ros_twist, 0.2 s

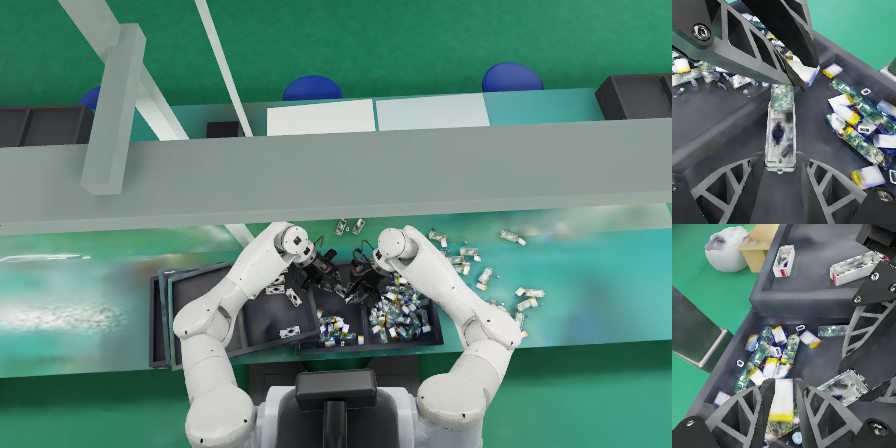R 299 -57 147, -44 56 -70, 89 38 -25, 17. L 350 -13 115, -42 -49 -76, -76 65 0, 22. Camera 78 -1 1315, 37 -2 -93, -6 -100 0

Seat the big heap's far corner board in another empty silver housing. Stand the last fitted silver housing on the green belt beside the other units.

right_twist: {linear: {x: 0.055, y: 0.054, z: -0.006}, angular: {x: 0.28, y: 0.33, z: -0.03}}
right_gripper: {position: 0.002}
left_twist: {linear: {x: 0.000, y: 0.000, z: 0.000}, angular: {x: 0.00, y: 0.00, z: 0.00}}
left_gripper: {position: 0.005}
